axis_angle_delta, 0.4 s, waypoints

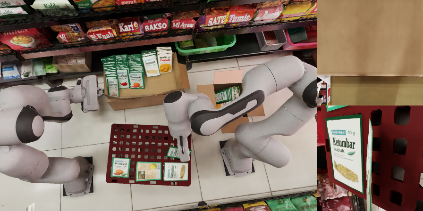R 16 -124 360, -63 -15 -76, 77 -12 -62, 3. L 380 246 230, 1 -100 3, 100 1 -1, 0. Camera -33 -3 1273, 28 -3 -96, -12 -99 0

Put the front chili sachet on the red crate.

right position: 0.1 0.0 0.2; rotation: -0.04 0.52 -0.85 0.4; gripper: 0.0
left position: 0.0 0.0 0.0; rotation: 0.12 -0.12 0.99 0.2
